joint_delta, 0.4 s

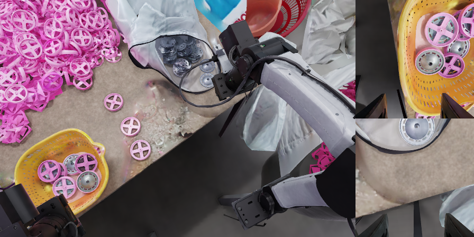R joints -2 92 73 -58 1 3, 338 -244 124, 25 -3 -97, -8 -100 1, 52. L joints 8 58 56 -70 -1 -90, 198 260 157, 29 6 -95, 95 12 30, 50. Camera 118 17 706, 32 -15 -94, -42 -91 0

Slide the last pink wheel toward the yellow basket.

done
